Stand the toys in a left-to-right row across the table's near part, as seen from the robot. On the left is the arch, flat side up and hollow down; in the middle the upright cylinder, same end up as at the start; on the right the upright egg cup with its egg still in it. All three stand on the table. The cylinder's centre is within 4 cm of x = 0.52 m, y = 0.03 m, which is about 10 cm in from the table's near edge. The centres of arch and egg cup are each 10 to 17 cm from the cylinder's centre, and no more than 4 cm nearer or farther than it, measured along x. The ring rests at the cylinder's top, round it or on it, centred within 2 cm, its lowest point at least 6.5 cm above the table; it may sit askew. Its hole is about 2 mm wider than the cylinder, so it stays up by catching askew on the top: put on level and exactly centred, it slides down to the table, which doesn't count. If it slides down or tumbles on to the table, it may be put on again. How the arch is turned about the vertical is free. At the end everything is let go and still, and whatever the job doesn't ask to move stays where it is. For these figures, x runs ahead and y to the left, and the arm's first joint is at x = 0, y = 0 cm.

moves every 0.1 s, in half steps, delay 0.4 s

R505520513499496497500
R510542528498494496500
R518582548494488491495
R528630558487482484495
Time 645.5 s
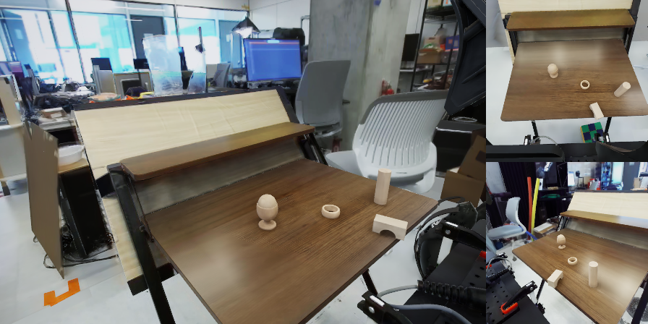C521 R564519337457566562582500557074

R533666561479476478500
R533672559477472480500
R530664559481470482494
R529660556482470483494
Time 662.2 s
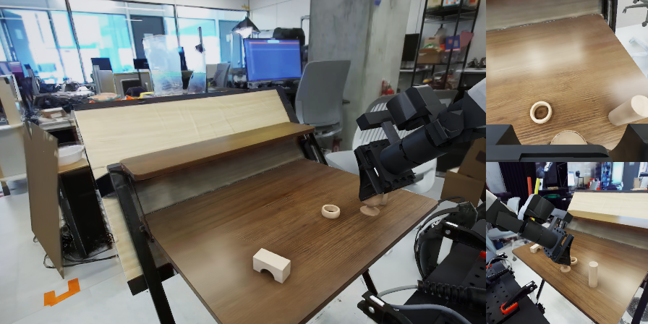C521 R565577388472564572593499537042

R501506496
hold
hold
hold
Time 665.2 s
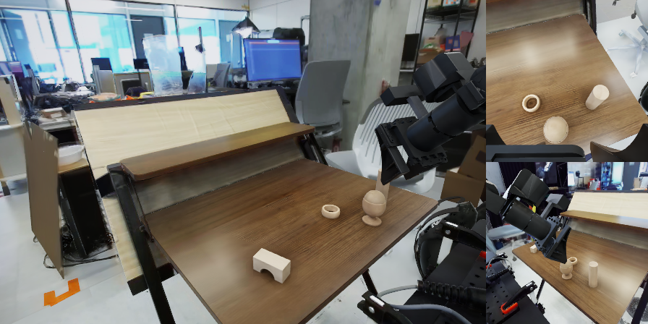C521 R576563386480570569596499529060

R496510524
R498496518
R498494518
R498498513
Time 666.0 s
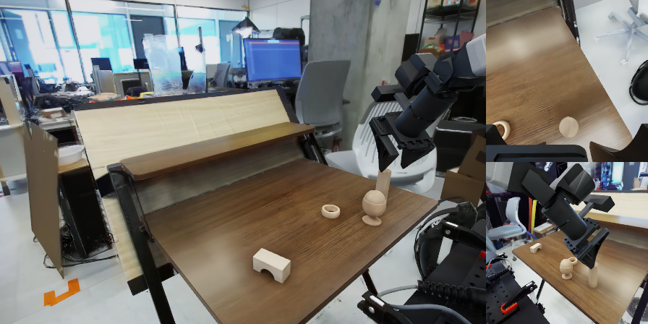C521 R583567402487578562598499522058

hold
hold
hold
hold
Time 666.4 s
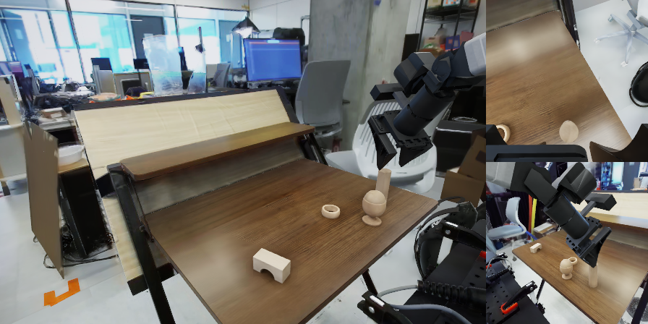C521 R583566403487577563598499522058

R499514509
R498528518504500501500
R496546524
R498560521503500499500
R499560512
R501552506
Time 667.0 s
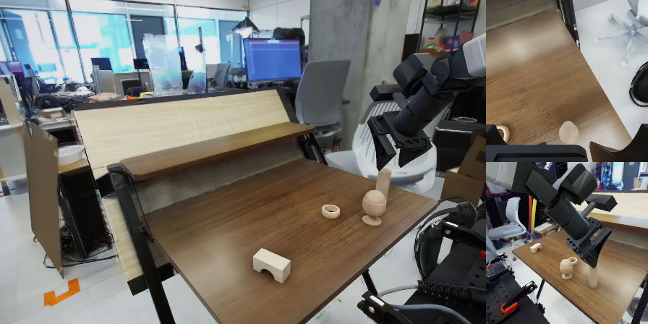C521 R583567404487577562598499521058

R501536498497500498500
R502528494
R502520494
R501512496
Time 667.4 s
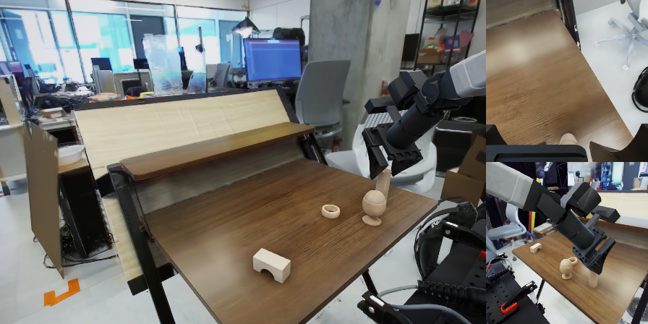C521 R582575409486575565598499521058

R502508497
R502508497
R502508497
R502508497
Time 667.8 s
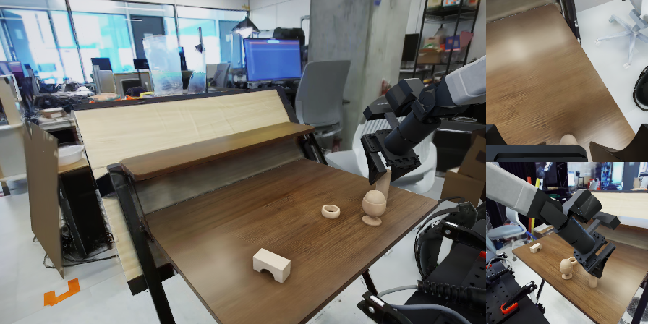C521 R582578409487575564598499521058

R502508497
R501508496
R501508496
R502506494
R502506494
R502506494
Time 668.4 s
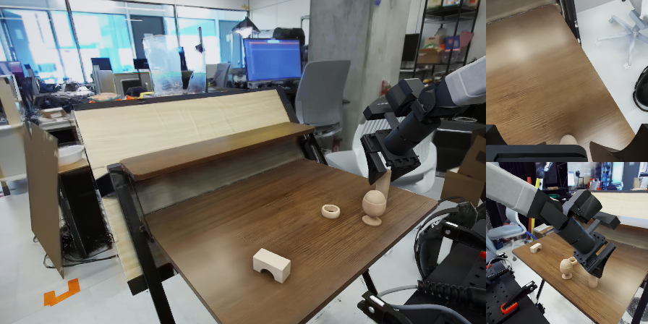C521 R582579409487575565598499521058

R502506494
R501504496
hold
hold
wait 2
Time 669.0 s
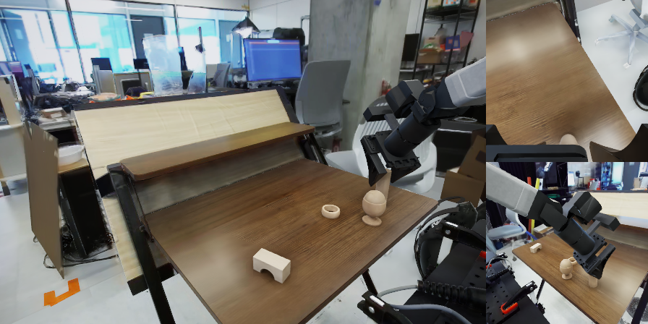C521 R582579408487575564598499521058

hold
R500498500500500500460
R500498500500500500460
R500498500500500500474
R500498500500500500492
R500498500500500500493
R500498500500500500493
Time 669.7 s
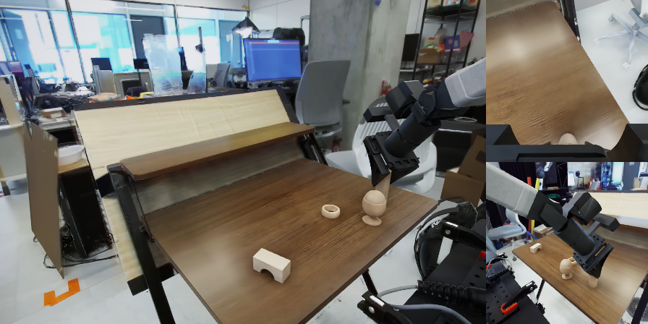C521 R582580408487576564598499521044

R499472497
R500446493501500503490
R502398489503500502490
R501352491509500504490
R493306503520498506490
R485266514530498509490
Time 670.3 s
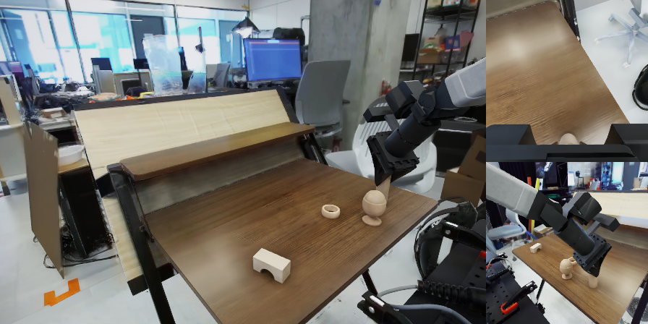C521 R582580408487576563598499521026

R448282498532488510490
R413322472528480509490
R381392443517470507490
R358448425509464504490
